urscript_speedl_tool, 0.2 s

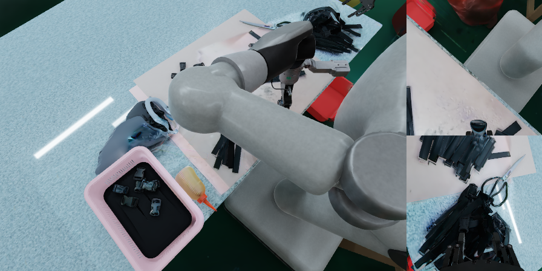R 547 623 786, -58 81 6, -42 -37 83, 45. L 285 720 441, 20 98 -2, -1 -2 -100, 25. Camera 795, 0 92 39, 100 0 0

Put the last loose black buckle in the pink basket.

speedl(in_tool([0.000, 0.000, 0.000, 0.00, 0.00, 0.00]), a=5) # right
rq_move(86) # right
speedl(in_tool([-0.176, 0.133, -0.190, -0.02, -0.06, -0.11]), a=5) # left
rq_move(218) # left
